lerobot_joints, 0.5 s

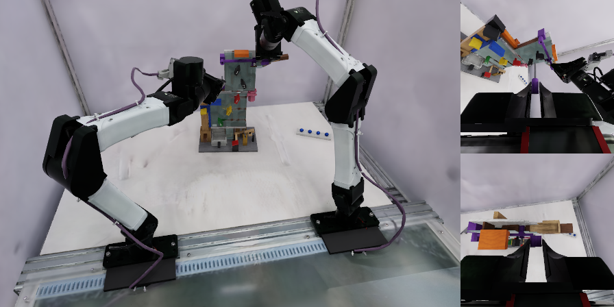R joints 32 107 132 -62 35 22, 429 -141 379, 86 -15 -49, -16 -99 2, 26. L joints -46 70 61 1 -23 -70, 321 31 349, 92 -37 -12, -4 -40 91, 14. Camera -472 137 727, 76 -14 -63, -17 -98 0
{"right_j1.pos": 32.2, "right_j2.pos": 107.0, "right_j3.pos": 132.2, "right_j4.pos": -62.0, "right_j5.pos": 35.3, "right_j6.pos": 22.0, "right_grip.pos": 29, "left_j1.pos": -45.6, "left_j2.pos": 69.7, "left_j3.pos": 60.7, "left_j4.pos": 1.5, "left_j5.pos": -23.2, "left_j6.pos": -70.2, "left_grip.pos": 16}

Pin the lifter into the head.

{"right_j1.pos": 32.2, "right_j2.pos": 106.9, "right_j3.pos": 132.2, "right_j4.pos": -62.0, "right_j5.pos": 35.3, "right_j6.pos": 22.0, "right_grip.pos": 1, "left_j1.pos": -42.3, "left_j2.pos": 73.7, "left_j3.pos": 64.4, "left_j4.pos": 4.4, "left_j5.pos": -19.4, "left_j6.pos": -69.1, "left_grip.pos": 0}
